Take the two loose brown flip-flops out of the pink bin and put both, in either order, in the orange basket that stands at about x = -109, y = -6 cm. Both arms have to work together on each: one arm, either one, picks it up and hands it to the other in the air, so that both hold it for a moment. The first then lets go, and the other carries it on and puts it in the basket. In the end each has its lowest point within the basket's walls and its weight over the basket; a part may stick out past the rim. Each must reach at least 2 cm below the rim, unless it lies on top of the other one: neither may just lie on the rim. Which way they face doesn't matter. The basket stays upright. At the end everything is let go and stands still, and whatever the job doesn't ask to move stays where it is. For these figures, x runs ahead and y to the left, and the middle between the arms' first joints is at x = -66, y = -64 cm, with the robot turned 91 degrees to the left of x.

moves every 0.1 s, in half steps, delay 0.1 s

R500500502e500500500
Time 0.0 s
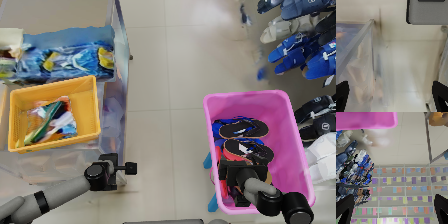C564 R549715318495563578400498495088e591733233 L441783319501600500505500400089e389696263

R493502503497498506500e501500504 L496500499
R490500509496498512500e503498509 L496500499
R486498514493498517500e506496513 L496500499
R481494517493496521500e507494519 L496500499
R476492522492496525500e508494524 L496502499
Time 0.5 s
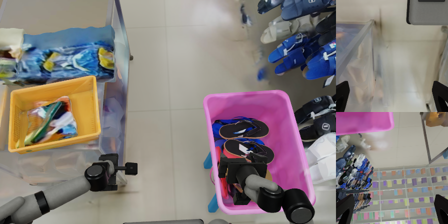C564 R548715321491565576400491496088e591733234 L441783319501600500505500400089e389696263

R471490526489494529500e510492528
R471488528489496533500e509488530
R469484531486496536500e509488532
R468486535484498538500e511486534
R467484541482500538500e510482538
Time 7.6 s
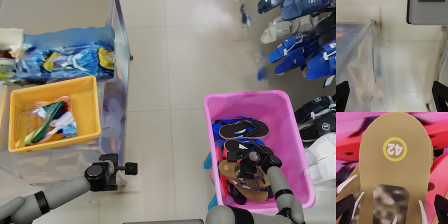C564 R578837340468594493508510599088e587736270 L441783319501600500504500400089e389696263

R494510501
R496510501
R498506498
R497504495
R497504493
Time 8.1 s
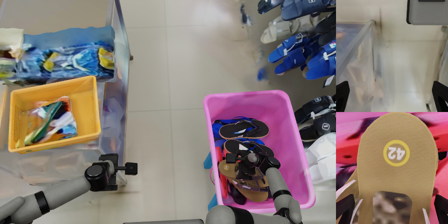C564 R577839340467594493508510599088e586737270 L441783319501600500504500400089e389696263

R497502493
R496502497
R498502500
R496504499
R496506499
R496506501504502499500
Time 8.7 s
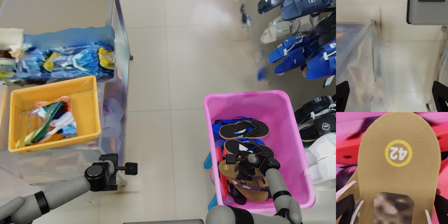C564 R576839339467594493508510599088e586738270 L441783319501600500504500400089e389696263

R496508499506502499500
R496506499508502499500
R498504498508504499500
R501502496
R501500496
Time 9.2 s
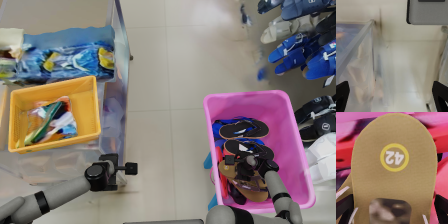C564 R576841340468595500509503600088e587738269 L441783319501600500504500400089e389696263

hold
hold
hold
hold
hold
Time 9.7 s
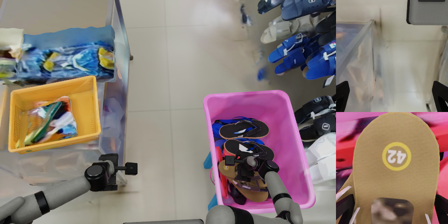C564 R576841340468595500510503599088e587738268 L441783319501600500504500400089e389696263

R500500500500500500460 L500500500500500500466
R500500500500500500460 L500500500500500500466
R500500500500500500460 L500500500500500500479
R500500500500500500460
R500500500500500500460
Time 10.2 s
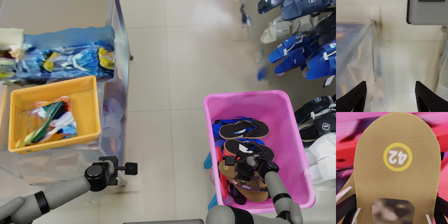C564 R576841340468595500510503599082e587738268 L441783319501600500504500400053e389696263

hold
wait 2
R500488500 L505494507506502499500
R502476500 L510488512510506500500
R508452501 L517480519518510501500
R513434504 L523474522524512500500
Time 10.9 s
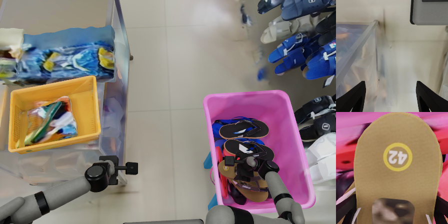C564 R575838338467594499510504599082e589735268 L442782321500600505503505400054e389696263

R518408511 L526472525527512498500e509470497
R518396513 L524472524527512498500e510466500
R514376516498502498490 L523466532526512500500
R510364516494504499490 L527464535528514501500
R505356517494502501490 L530472525527514498500
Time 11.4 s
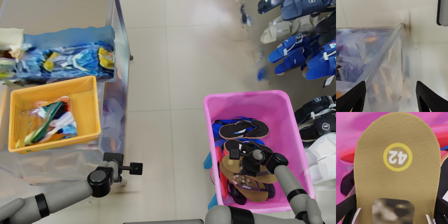C564 R576815340467594499512505599082e594717265 L447775327501596526493526404054e390691262

R505358517494502499490 L533474522525514498500
R504360515494502499490 L526472525524512500500e512476504
R497360516494502501490 L529472523524514500500e515470507
R479364517491504503490 L529466531527514498500
R462366522494504501490 L525466534529512499500
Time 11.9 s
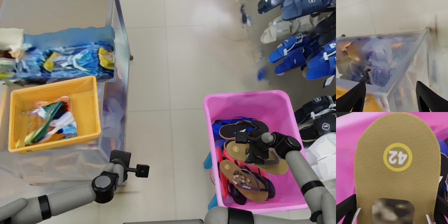C564 R575782343465593494515512598082e595698264 L455769332507589545483546413054e392688263

R421392526491504505490 L526472527526512500500
R397418526487508506490 L529474521524514500500e513484508
R366458525484506510490 L528470525525514498500e515480510
R356480523484504510490 L525466530527512498500
R356490525487504508490 L524468528526512500500
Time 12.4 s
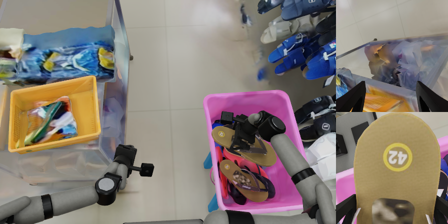C564 R551763350460591486525525594082e591700272 L461761339514575565474566430054e394686265

R352490523489504508490 L527474523524512500500
R352488525489504508490 L524474524526512500500
R356488525487504508490e430516584 L526472525526512500500e516490517
R360488528487506508490e422506582 L525476522524512500500e517486519
R359482530491508507490 L528468527526514500500
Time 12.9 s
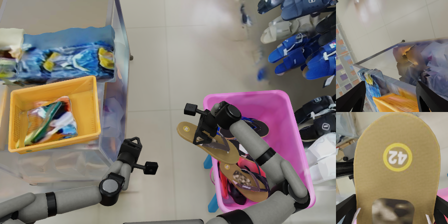C564 R517764353455586476529540587082e578710290 L467755345521559578468580449054e395686268

R372482528493506507490 L527472523522512500500
R387488522493504507490 L521480518518510499500
R418496517493504503490 L516486513514508498500
R435496514495502503490e448488530 L513490510510506500500
R456494511e465482519 L509496506506504499500
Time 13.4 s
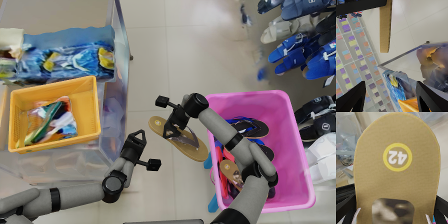C564 R495762358450582473532547583082e563713302 L471749349527547584465586463054e397685270

R468490511500502502490 L508498503504504499500
R483492507 L504500503
R493494505
R499496506
R497496504
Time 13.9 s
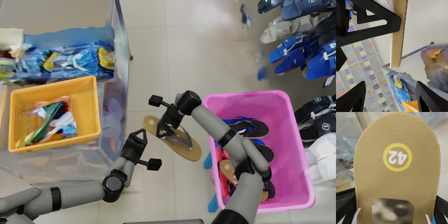C564 R490762358450582472532548582082e559711305 L472748350528544585465587466054e397686271

R499494506
R497494504
R498496502
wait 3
L506508513
L512518528502500502500
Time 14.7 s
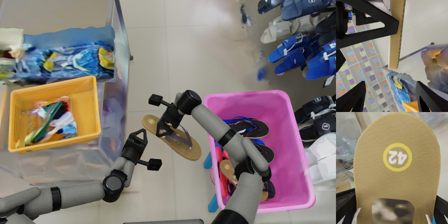C564 R489762359449582473532547582082e558711305 L473749350529544585465587466054e398687272

L521530546
L527536555
L522532550502500500500
L519528535
L513520522
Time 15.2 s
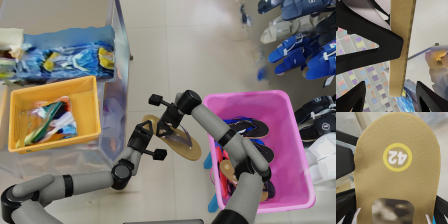C564 R489762359449582473532547582082e558711305 L477755362529542586464588469054e402693281

L512512516
L507504507
hold
hold
hold
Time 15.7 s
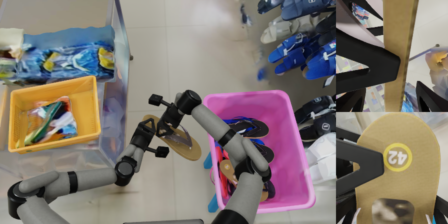C564 R489762359449582473532547582082e558711305 L479757364529542586464588469054e404696284

L500500500500500500460
L500500500500500502460
L500502500500500502460
L498500500500500500480
L500498500500500500487
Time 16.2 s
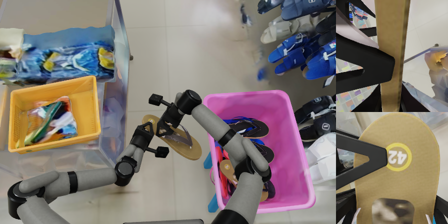C564 R490762359449582473532547582082e558711305 L479758364529543586464588468014e404696284

L500498500500500500487
L500498500500500500487
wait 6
R500500500500500500514
R500500500500500500508
R500500500500500500508
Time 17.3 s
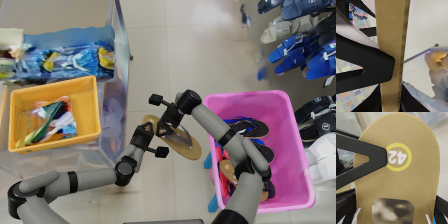C564 R490762359449582473532547582083e558711305 L479758364529543586464588468014e404696284

hold
hold
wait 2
R515478508
R528456515
R564438515503502496500
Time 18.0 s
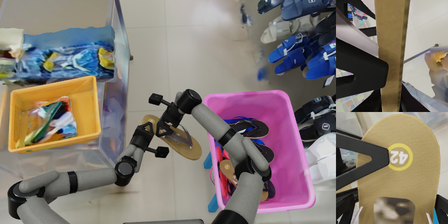C564 R490759359449582472532548582088e560709304 L479758364529543586464588468014e404696284

R596436510505504495500
R620466487510510487500e574438445 L474490500498496498490
R622498463513512484500e586456431 L445480499496492497490
R625518454513512480500 L403462500496484497490
R629524456513514480500 L383448499494480497490
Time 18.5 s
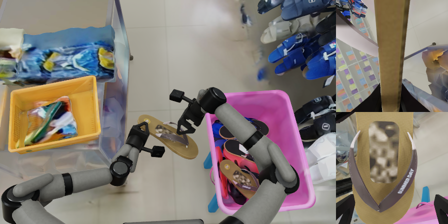C564 R516750356456588483541536584088e574696292 L470755364526545586467587465014e400692277

R627526452511514482500 L371444497494480497490
R625522452513514482500 L369446497494480497490
R627524454513514480500 L367456493494480497490
R625530454513514480500 L370460489494480497490
R621540453516516478500 L367468482492476497490
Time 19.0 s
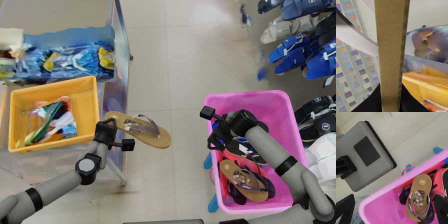C564 R542755345469595496553521583088e588690273 L442745363515549586475586456014e393682259

R620548451516518476500 L365472482491474494490
R607566451509512483500 L364478478491472494490
R598578455504508490500 L360482477491472494490
R576598468503506492500 L364486474491472494490
R564612478503506492500 L367488472491472494490
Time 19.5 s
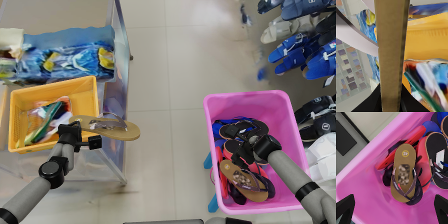C564 R566769336481598509561505579088e592683258 L411741357501556583490582444014e392676242

R541610484 L367490470491474494490
R526600488501502496500 L365492470491474494490
R515576494 L381492472490476496490
R511560496 L401496476492480497490
R511540498 L428500482495486495490
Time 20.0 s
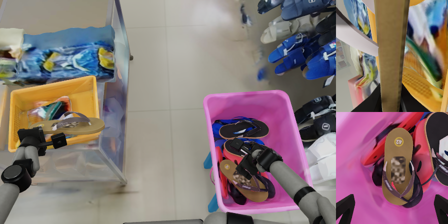C564 R574792333485598511563501578088e593690260 L380739351486563577506578437014e392673234

R511528498502502498500 L440500484494488497490
R506514499 L458502487496490497490
R505508497 L471500491498494498490
R504504499 L487500496
R502504498 L492500497
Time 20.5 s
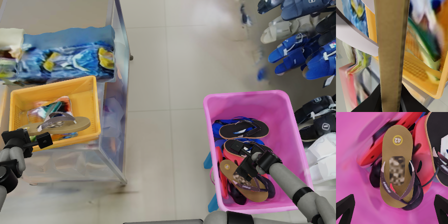C564 R576796332486598511563500577088e593693261 L370739349482565574512576436014e393673233

R502504498
R502504500
R502504498
hold
hold
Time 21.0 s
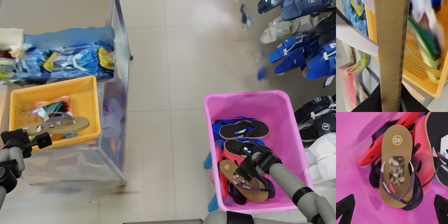C564 R576796332486598512563500577088e594693261 L369739348482565574512576436014e392673233

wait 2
R504524503498500502500 L489514518502498500490
R506546503497502506500 L482530538
R506582503496502512500 L477558565504498501490
R503602505495502515500 L480574584506500501490
R504612503495502517500 L477582591506500501490
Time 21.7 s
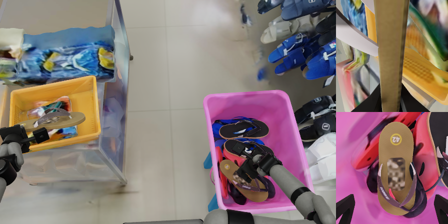C564 R578808333482598511565503576088e594700264 L363745356479564574514577437014e391677243

R498612500493500519500 L478584588506500501490
R494602501495500515500 L478582588508500501490
R487592504496500512500 L478584588506500501490
R477570502496498510500 L486582573504500501490
R475552504497498506500 L494578560
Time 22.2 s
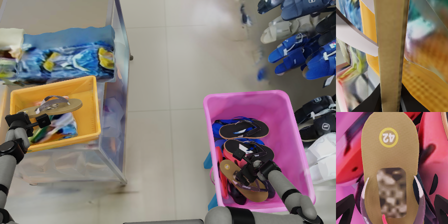C564 R580833334472596509566512574088e591720269 L353763377476559577516580443014e390694266

R479530505 L503570543
R485518506 L503562531
R493506505 L509550520
L506538515
L508526511
